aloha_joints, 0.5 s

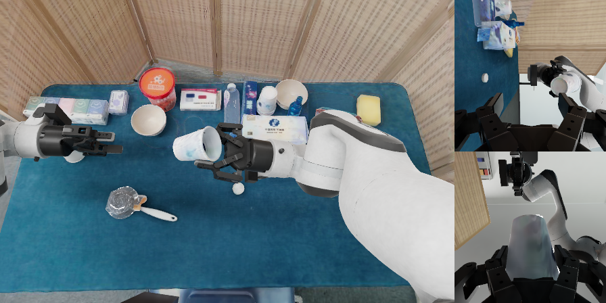R joints 19 21 -9 -130 104 74 -15, 457 95 322, -10 95 31, -99 -10 0, 61. L joints 30 23 10 -119 -63 76 14, 470 326 246, 13 -98 -13, 2 -13 99, 72. Camera 249 16 858, 36 4 -93, 13 -99 1
[0.520, 0.405, 0.167, -2.083, -1.093, 1.319, 0.244, 0.85, 0.326, 0.371, -0.156, -2.276, 1.818, 1.283, -0.260, 0.72]

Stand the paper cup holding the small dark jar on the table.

[0.491, 0.358, 0.212, -1.990, -0.908, 1.480, 0.168, 0.84, 0.397, 0.321, -0.186, -2.297, 1.731, 1.549, -0.243, 0.71]
